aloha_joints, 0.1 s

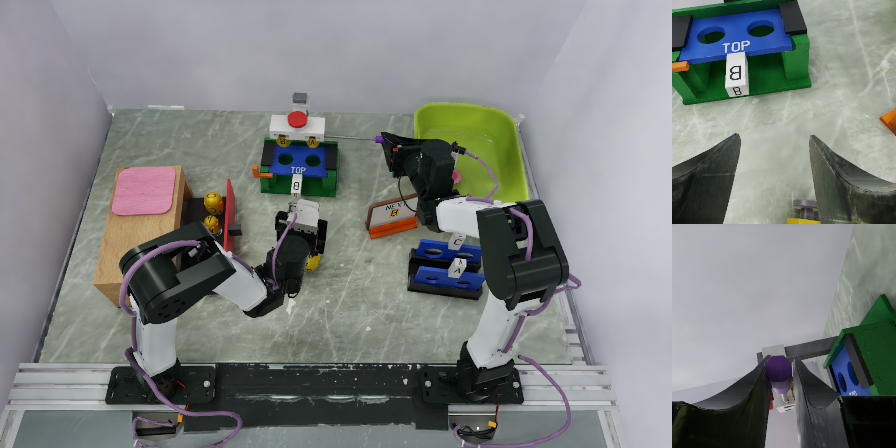R joints 15 105 52 40 3 93, 500 -149 180, 96 20 -21, -22 1 -98, 16. L joints -54 109 34 65 -43 -4, 341 31 90, 97 -19 -12, -19 -98 -5, 55. Camera -178 0 946, 51 -3 -86, -1 -100 4
[-0.949, 1.902, 0.600, 1.135, -0.742, -0.065, 0.61, 0.257, 1.834, 0.913, 0.695, 0.044, 1.631, 0.18]

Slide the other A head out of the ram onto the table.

[-0.887, 1.954, 0.713, 1.249, -0.746, 0.026, 0.61, 0.257, 1.834, 0.913, 0.695, 0.044, 1.631, 0.10]
